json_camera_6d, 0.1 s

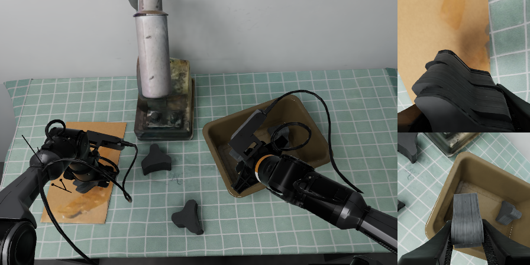R 111 60 697, -14 -3 99, 69 -72 8, 32. L -275 121 815, -10 43 90, 97 23 0, 60. Camera 853, -3 -45 -89
{"right": {"position": [0.111, 0.060, 0.697], "rotation": [-0.710, -0.693, -0.128, 0.690, -0.720, 0.076], "gripper": 0.032}, "left": {"position": [-0.275, 0.121, 0.815], "rotation": [0.203, -0.874, 0.441, 0.974, 0.226, -0.001], "gripper": 0.060}}

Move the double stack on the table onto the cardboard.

{"right": {"position": [0.100, 0.079, 0.675], "rotation": [-0.775, -0.600, -0.199, 0.608, -0.793, 0.027], "gripper": 0.028}, "left": {"position": [-0.309, 0.113, 0.826], "rotation": [0.075, -0.881, 0.468, 0.992, 0.112, 0.051], "gripper": 0.054}}
